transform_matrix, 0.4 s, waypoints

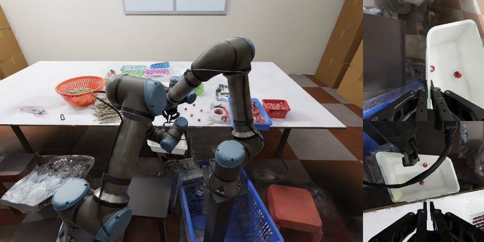R 550 -182 34, 9 19 -98, 42 88 20, 10. L 423 -136 -91, 40 19 -89, 85 -43 29, 7. Camera -499 77 782, 78 -26 -57, -32 -95 0
right matrix: -0.902 0.423 0.086 0.550 0.431 0.883 0.186 -0.182 0.003 0.205 -0.979 0.034; gripper: 0.010
left matrix: 0.331 0.852 0.405 0.423 0.880 -0.433 0.192 -0.136 0.340 0.293 -0.894 -0.091; gripper: 0.007

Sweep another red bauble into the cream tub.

right matrix: -0.992 0.127 0.009 0.606 0.127 0.991 0.042 -0.250 -0.004 0.043 -0.999 0.051
left matrix: 0.326 0.848 0.417 0.412 0.880 -0.434 0.195 -0.165 0.346 0.304 -0.888 -0.091; gripper: 0.000
